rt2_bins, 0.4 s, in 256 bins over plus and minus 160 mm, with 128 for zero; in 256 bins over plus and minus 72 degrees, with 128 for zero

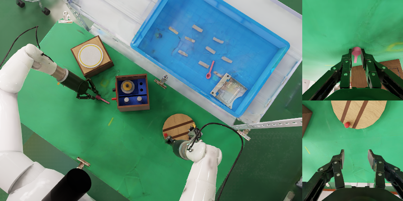R 394 -206 188, -5 21 -98, -17 -97 -19, 49. L 375 248 15, 10 -60 -79, 99 16 0, 19. Camera 329 -141 1539, 13 10 -99, 60 -80 0

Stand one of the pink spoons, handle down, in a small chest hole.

0 128 128 128 128 128 128 118 127 127 152 128 128 128 234
